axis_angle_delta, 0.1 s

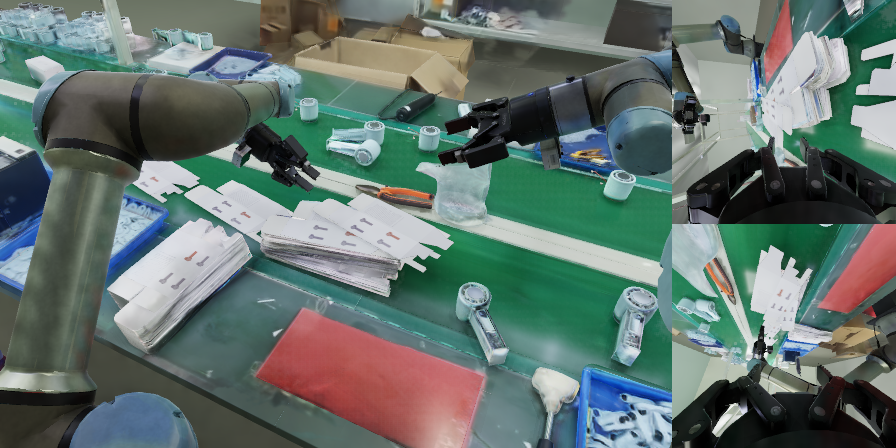R 578 160 332, -12 87 -48, -98 -17 -7, 88. L 664 465 113, -8 -91 -41, 10 40 -91, 44. Camera -116 9 729, 69 34 -64, 45 -89 0

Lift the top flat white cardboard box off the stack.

right rotation: 0.46 -0.87 0.18 0.1
left position: 0.5 -3.0 -2.5; rotation: -0.97 0.14 0.21 9.3; gripper: 4.2
